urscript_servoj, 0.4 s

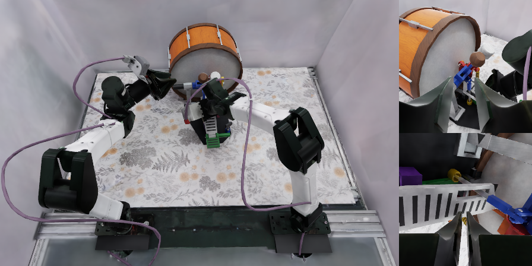R joints 37 119 90 -21 1 -79, 455 -5 99, 52 37 -77, 71 30 63, 5. L joints -8 86 52 44 43 -7, 422 134 301, 63 -76 13, -77 -64 0, 29. Camera -126 23 853, 51 2 -86, 0 -100 -2
servoj([0.6522, 2.0761, 1.5680, -0.3657, 0.0111, -1.3719]) # right
rq_move(242) # right
servoj([-0.1318, 1.5073, 0.9150, 0.7656, 0.7428, -0.1293]) # left
rq_move(170) # left

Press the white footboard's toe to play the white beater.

servoj([0.6489, 2.0909, 1.5437, -0.3356, 0.0105, -1.3644]) # right
rq_move(244) # right
servoj([-0.1318, 1.5086, 0.9150, 0.7631, 0.7428, -0.1293]) # left
rq_move(169) # left
